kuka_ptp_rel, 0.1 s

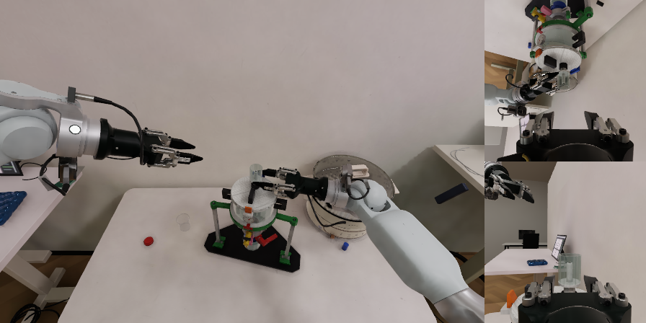R joints -24 50 -6 77 50 -2 -59, 578 -43 368, 24 97 0, 97 -24 0, 46. L joints -70 -21 92 -111 87 -30 -25, 503 109 519, 45 -74 -50, 86 51 0, 48. Camera 100 -9 833, 76 2 -65, 2 -100 -1

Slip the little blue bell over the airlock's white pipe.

R: PTP_REL {A1 -0.56, A2 -1.00, A3 0.49, A4 0.03, A5 0.65, A6 0.45, A7 -1.04}
R: GRIP(47.6)
L: GRIP(49.3)
